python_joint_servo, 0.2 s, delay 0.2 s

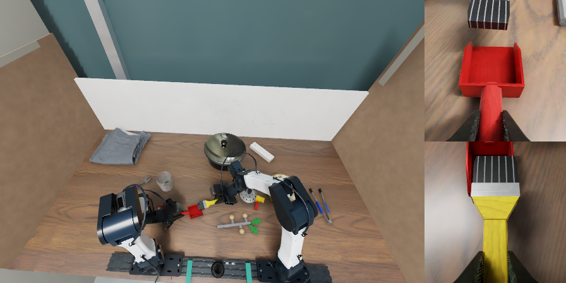R joints 28 111 65 -34 -44 -77, 265 20 60, -21 67 -71, 95 31 1, 17. L joints 24 96 23 -25 59 98, 202 185 33, 30 -81 -51, -94 -35 1, 16. Camera -84 45 882, 67 1 -74, 5 -100 2
right.servo_j([0.488, 1.941, 1.128, -0.588, -0.765, -1.343])
right.gripper.move(0.017)
left.servo_j([0.420, 1.672, 0.407, -0.444, 1.029, 1.719])
left.gripper.move(0.016)

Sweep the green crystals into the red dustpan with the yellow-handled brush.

right.servo_j([0.536, 1.974, 1.085, -0.500, -0.792, -1.287])
right.gripper.move(0.001)
left.servo_j([0.421, 1.673, 0.414, -0.460, 1.017, 1.717])
left.gripper.move(0.000)
